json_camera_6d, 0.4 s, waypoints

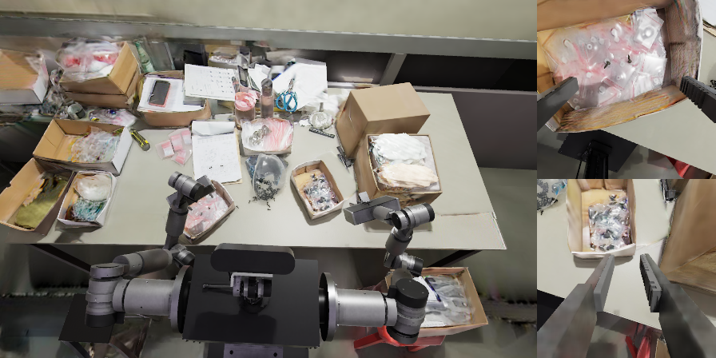R 321 91 1165, -12 -7 99, 95 -28 9, 23. L -270 93 1265, 5 30 95, 85 -51 11, 91. Camera 1298, 2 -48 -88
{"right": {"position": [0.321, 0.091, 1.165], "rotation": [-0.275, -0.956, -0.105, 0.954, -0.284, 0.094], "gripper": 0.023}, "left": {"position": [-0.270, 0.093, 1.265], "rotation": [-0.522, -0.806, 0.279, 0.851, -0.513, 0.110], "gripper": 0.091}}

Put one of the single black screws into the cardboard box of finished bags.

{"right": {"position": [0.297, 0.052, 1.153], "rotation": [-0.395, -0.918, -0.027, 0.905, -0.394, 0.159], "gripper": 0.021}, "left": {"position": [-0.270, 0.095, 1.267], "rotation": [-0.521, -0.805, 0.283, 0.852, -0.511, 0.114], "gripper": 0.092}}
